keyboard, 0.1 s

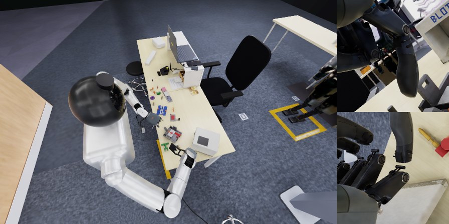R 102 980 247, -30 88 -37, 41 47 78, 27, tips 22 90 50, 6 144 131, -22 86 78, -43 102 82, -63 120 75. L -99 986 520, 40 91 13, -76 24 60, 28, tips 20 -59 62, 15 -135 136, -18 -101 59, -38 -117 63, -56 -130 67. Camera 1081, 0 83 56, 100 0 0

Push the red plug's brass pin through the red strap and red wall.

R> d2 f1 s1 k1 e1 x2 L> z7
